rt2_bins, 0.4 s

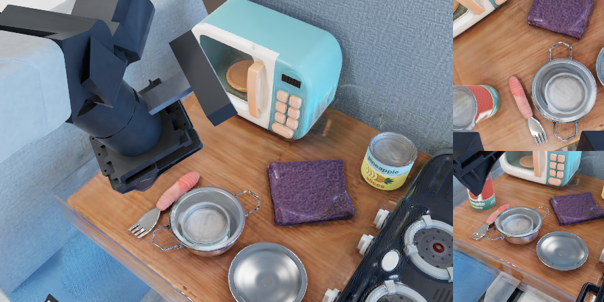R 243 105 129, 45 0 -89, -44 -87 -22, 28. Camera 42 -183 569, 51 40 -76, 61 -79 0

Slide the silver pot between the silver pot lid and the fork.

0 128 128 128 128 128 128 157
